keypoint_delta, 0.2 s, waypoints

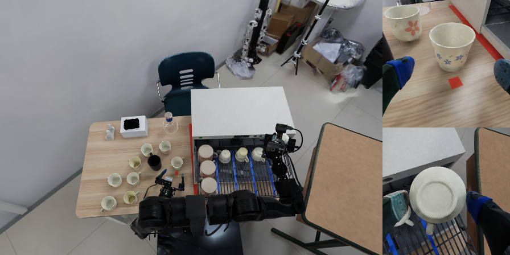R 414 964 478, 49 66 57, 87 -31 -39, 63. L -121 1202 398, 26 16 95, 96 2 -27, 91. Camera 1263, -2 87 49, 100 2 0

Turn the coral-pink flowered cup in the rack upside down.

R565561513495524453420573469 L500502500505501498496503500
